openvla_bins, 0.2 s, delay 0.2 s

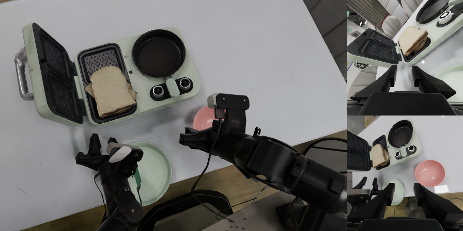R 64 38 563, -37 -14 92, 92 6 38, 42. L -180 66 644, -38 -66 65, 71 24 66, 32. Camera 763, 1 -27 -96

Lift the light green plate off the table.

128 128 128 128 128 128 123 126 138 129 121 156 121 96
